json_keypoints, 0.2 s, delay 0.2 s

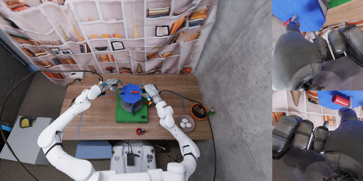R 593 -68 368, 38 46 -81, -93 14 -35, 33, tips -52 -141 232, -48 -182 231, -19 -137 132, 1 -142 128, 18 -151 119. L 614 81 352, -12 -48 -87, 99 -1 -13, 34, tips -80 143 222, -80 186 222, -42 139 132, -21 145 131, -2 149 119. Camera 58 -13 1304, 49 -2 -87, -1 -100 1
{"right": {"points": [547.7, -122.7, 464.6, 617.5, -71.8, 377.2, 568.3, -64.2, 358.4], "thumb": [-51.8, -141.2, 232.0], "index": [-47.6, -181.9, 231.3], "middle": [-18.9, -137.4, 131.7], "ring": [0.7, -142.0, 128.1], "little": [17.8, -150.8, 119.1]}, "left": {"points": [628.1, 137.9, 456.3, 640.4, 80.4, 348.3, 587.2, 80.8, 355.4], "thumb": [-80.3, 142.6, 221.8], "index": [-79.5, 185.5, 222.0], "middle": [-41.8, 139.3, 131.8], "ring": [-20.7, 144.7, 131.3], "little": [-1.6, 149.0, 119.1]}}

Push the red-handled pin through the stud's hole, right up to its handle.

{"done": true}
